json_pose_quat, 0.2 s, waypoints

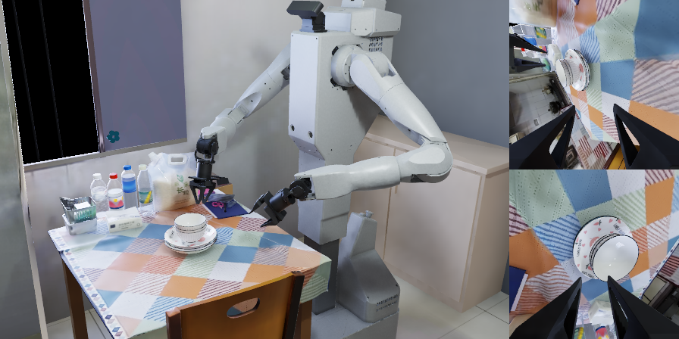R 576 -36 161, 23 16 -96, 87 42 28, 40. L 468 192 152, 46 -58 -67, -42 52 -74, 59. Base. Camera 1305 1521 911, -50 -80 -34, -85 53 0
{"right": {"position": [0.576, -0.036, 0.161], "rotation": [0.057, 0.524, 0.840, 0.131], "gripper": 0.040}, "left": {"position": [0.468, 0.192, 0.152], "rotation": [0.134, -0.305, 0.862, -0.381], "gripper": 0.059}, "base": [0.000, 0.000, 0.000]}

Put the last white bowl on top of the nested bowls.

{"right": {"position": [0.561, -0.050, 0.178], "rotation": [0.078, 0.523, 0.835, 0.154], "gripper": 0.061}, "left": {"rotation": [0.133, -0.310, 0.862, -0.379], "gripper": 0.060}, "base": [0.000, 0.000, -0.001]}
